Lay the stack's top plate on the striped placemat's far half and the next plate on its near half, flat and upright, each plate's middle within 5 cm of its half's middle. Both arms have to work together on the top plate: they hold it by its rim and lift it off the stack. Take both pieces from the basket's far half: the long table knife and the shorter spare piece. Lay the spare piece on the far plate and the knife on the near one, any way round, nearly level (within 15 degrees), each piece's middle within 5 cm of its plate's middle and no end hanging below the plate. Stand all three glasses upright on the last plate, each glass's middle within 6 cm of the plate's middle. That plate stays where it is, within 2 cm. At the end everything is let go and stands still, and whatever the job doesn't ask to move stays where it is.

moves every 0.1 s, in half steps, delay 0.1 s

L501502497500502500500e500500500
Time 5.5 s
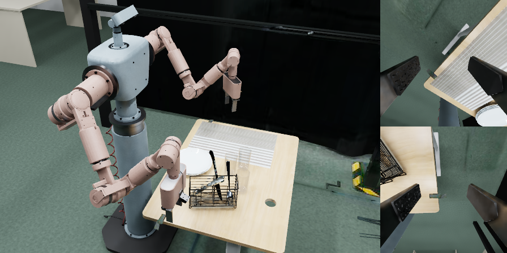C535 R488757469499600500464499407081e439722467 L561757668501600503536503407082e511724660

R502496495 L503510484496508499500e496504501
R502496495 L504518471492514501500e495508504
L506524457488522502500e494510508
L503530444484528502500e493512509
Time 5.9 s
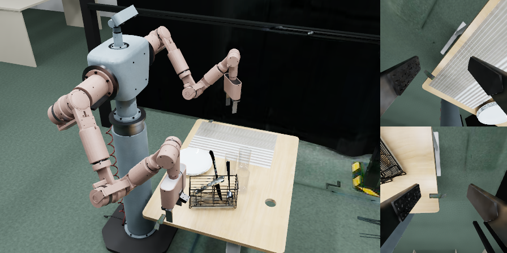C535 R488757469499600500464500407081e439722467 L562759663501600498527498404082e511725661

L498534430479532501500e489516510
L490538419476536504500e488518513
L482538409472538506500e488518515
L471534400469538507500e486520515
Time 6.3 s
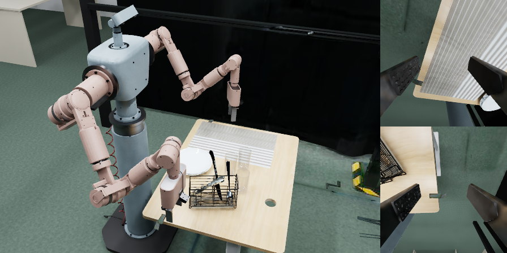C535 R488757469499600500464500407081e439722467 L561766647497598481501481402082e509728664

L458530396465538508500e485520516
L447524394463538509500e483520517
L436516393461536510500e483520519
L429506396460534512500e483520519
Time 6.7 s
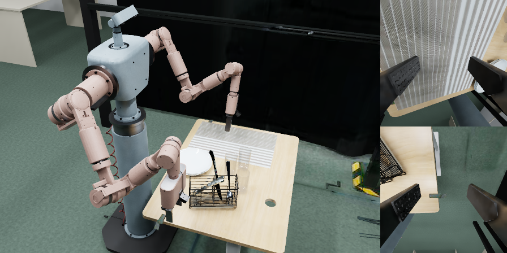C535 R488757469499600500464500407081e439722467 L551770625483589459476456414082e506731667

L423494404459530515500e485518518
L420484412459526517500e485518516
L421478422461524516500e485516516
L425472433466520517500e486514514
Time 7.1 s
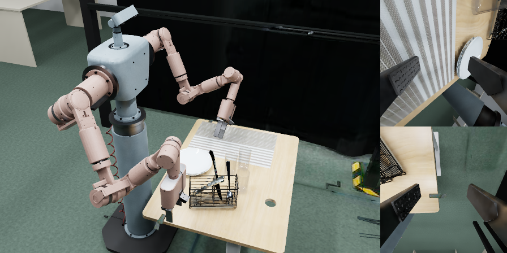C535 R488757469499600500464500407081e439722467 L536767606464572440466430437082e504735670

L434470445469516515500e486514514
L441470455471512515500e487512511
L454472466477508513500e489510510
L466478476484506510500e492506507
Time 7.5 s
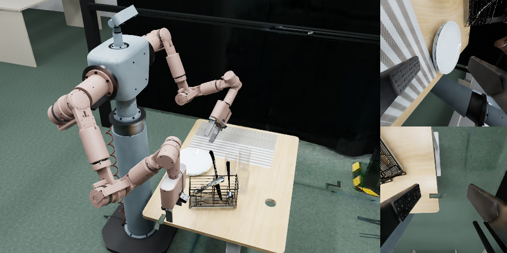C535 R488757469499600500464500407081e439722467 L524761597452555432468416456082e501737673

L478486487491504505500e495504504
L490494495e496502501
L497498497
L497500499
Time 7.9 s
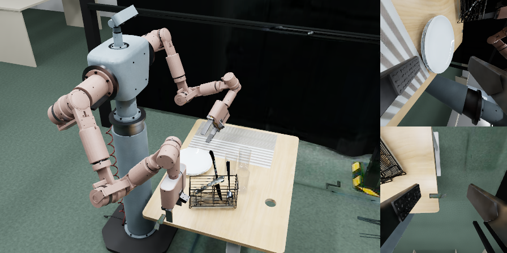C535 R488757469499600500464500407081e438723468 L522759595449551431469414459082e501737673

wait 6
R497508514504498501500e496508506
R489530553517492500500e485526518
R478552604533484499500e468550535
R465562644546480498500e452566551
R449558667556482497500e440574564
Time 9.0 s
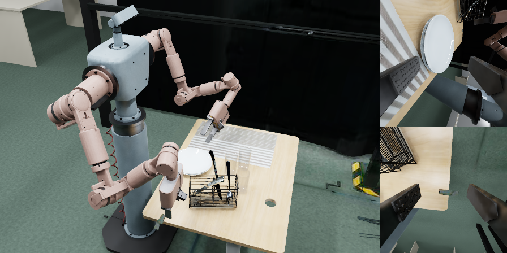C535 R484765488499598521473520406081e433731474 L522759595449551431469414459082e501737673

R439544675561484497500e429574570
R434526666561488497500e426566571
R440506641554494498500e430554565
R451496607542498498500e442538553
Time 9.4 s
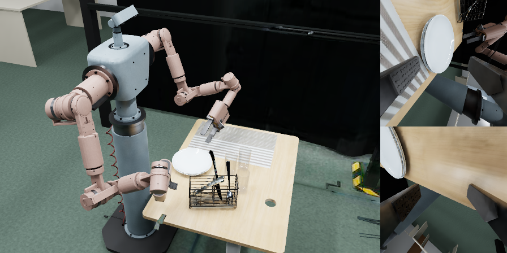C535 R472770521498581559482557420082e421743486 L522759595449551431469414459082e501737673

R470494564526498497500e463522532
R486498526511500500500e484508514
R496500506
hold
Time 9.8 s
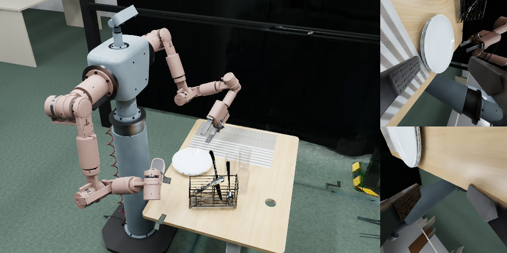C535 R467770529498574568482566427082e414747492 L522759595449551431469414459082e501737673

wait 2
R512498515506504498500e497504510
R539496554521512494500e493510534
R567492591537524495500e488516562
R580486605544530497500e485518578
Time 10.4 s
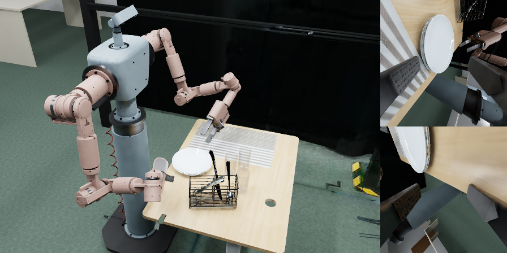C535 R476768538507564577478576439082e413748497 L522759595449551431469414459082e501737673

R574484593542530498500e485514576
R549488561528522501500e487508553
R520496527513508502500e495502523
R505498507
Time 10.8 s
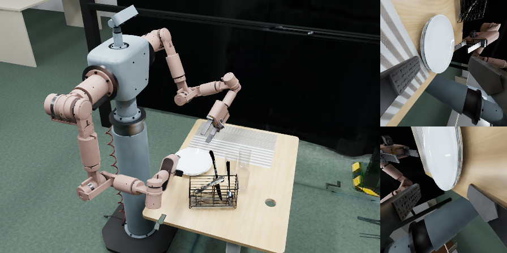C535 R486767551519547586470586460082e411750508 L522759595449551431469414459082e501737673

R500500500
hold
hold
R501510497498500501460 L499512496500500500474
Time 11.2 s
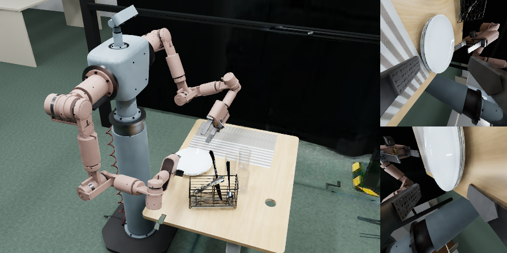C535 R486766551519547586470587460082e411750508 L522759595449551431469414459082e501738673

R503520497500500500460 L500524494500500500474
R505522496500500500471 L499526496501500502489
R505520496501502502484 L499524496e505504526
R503520497500500500493 L499522496e506506530
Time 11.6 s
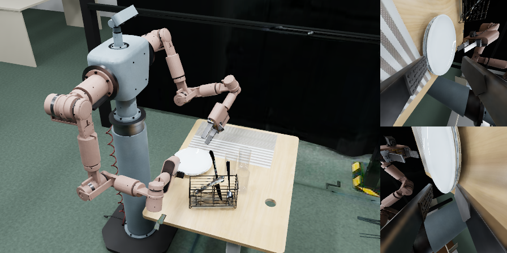C535 R488770551520546586470587460033e411750508 L522763593449550430470414460057e500738675

R503516497 L498522501
R502510499 L497518499500500500473
R503504501 L499516498500500500473
L499516498500500500489e504502518
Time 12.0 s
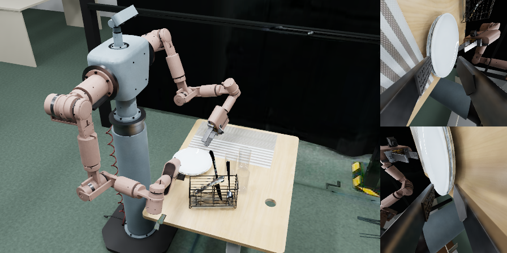C535 R488772551520546586471587460032e411750508 L521767593449550430470414460033e501739678

R501500502 L499514498e507502521
R501500502 L500514500
R501502502 L500512500
L499510498
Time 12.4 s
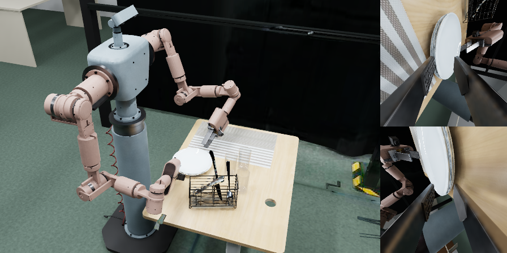C535 R488772551519546586471587460032e411750508 L521770593449550430470414460031e501739680

R503500501 L499510498
L499508498
L500508500e505500515
R501502502 L498506501e507500519
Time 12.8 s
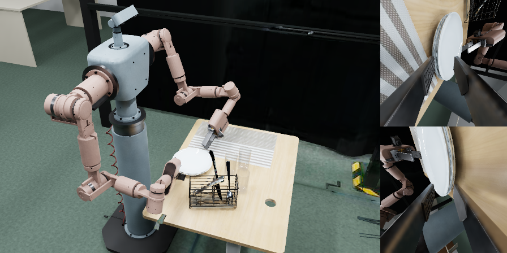C535 R488772551519546586471587460032e411750508 L521771592449550430470414460031e501739680

L499508503
L500506500
L499506498
L499506498
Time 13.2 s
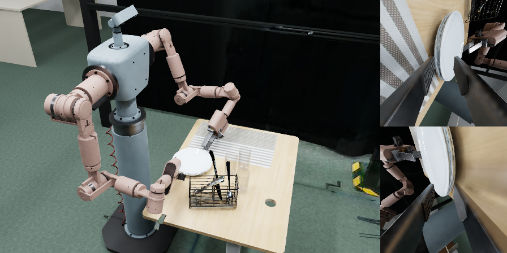C535 R488772552519546586471587460032e411750508 L521772592449550430470414460031e502739682

L500504500
L497502499
L497502497
L499502496e503500509
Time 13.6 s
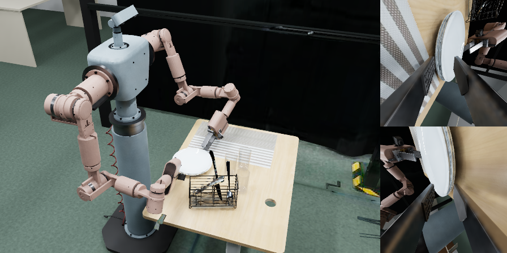C535 R488772552519546586471587460032e411750508 L521773592449550430470414459031e502739682

L497502497e506500511
L497502499
L497502497
hold
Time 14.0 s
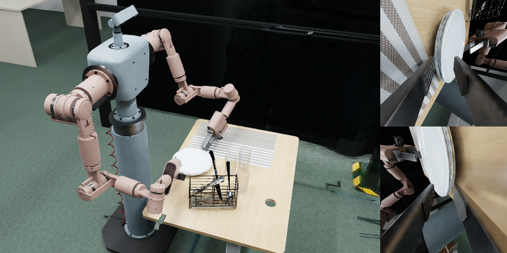C535 R488772552519546586471587460032e411750508 L520773591449550430470414460031e502739683

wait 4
R501500502 L499498498
R501502502 L497494499
R504502505 L494496496
R507500508 L493500492
